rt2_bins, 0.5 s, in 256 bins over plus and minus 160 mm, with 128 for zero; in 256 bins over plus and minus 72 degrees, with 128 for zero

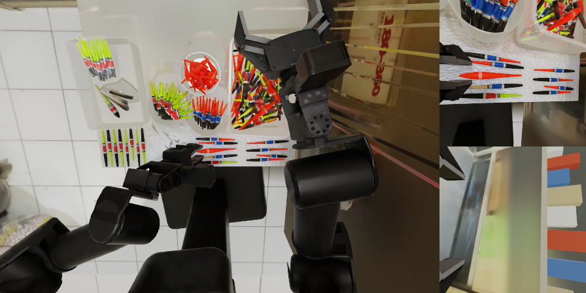R 461 -221 279, 96 15 -24, 15 -99 0, 107. L 155 -30 34, -1 -43 -90, -100 5 -1, 23. Camera 344 -122 699, -26 4 -96, -13 -99 0

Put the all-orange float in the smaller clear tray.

0 128 128 128 128 128 128 0 127 127 118 129 128 128 255
